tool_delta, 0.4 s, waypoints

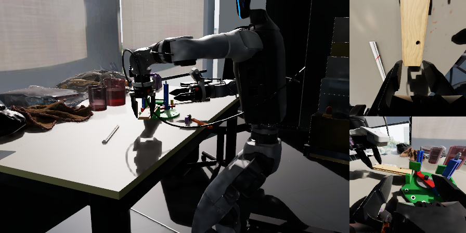R -2 230 1164, -98 9 -20, -20 0 98, 81. L -96 256 991, 2 99 10, 99 -1 -12, 40. Camera 312, 0 26 97, 100 0 0

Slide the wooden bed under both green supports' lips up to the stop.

R500499500500501501501 L512499501500500501497
